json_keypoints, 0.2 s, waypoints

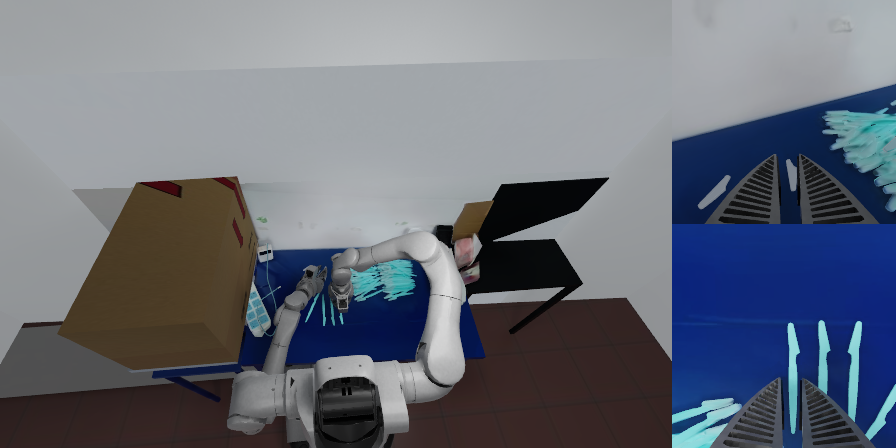R 404 -29 34, 1 0 -100, 0 100 0, 19. L 593 43 37, 77 -35 -53, -42 -91 -1, 20. Camera -129 22 1303, 61 -4 -79, -8 -100 -1
{"right": {"points": [403.7, -28.9, 154.3, 404.2, -48.3, 34.3, 404.4, -9.7, 34.3]}, "left": {"points": [501.0, 85.4, 100.4, 585.0, 24.9, 36.5, 601.8, 61.0, 36.8]}}

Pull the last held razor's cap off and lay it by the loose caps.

{"right": {"points": [415.2, -31.4, 174.7, 415.7, -66.4, 54.7, 415.9, 3.3, 54.6]}, "left": {"points": [475.8, 93.0, 124.2, 550.8, 13.1, 60.2, 585.5, 87.7, 60.7]}}
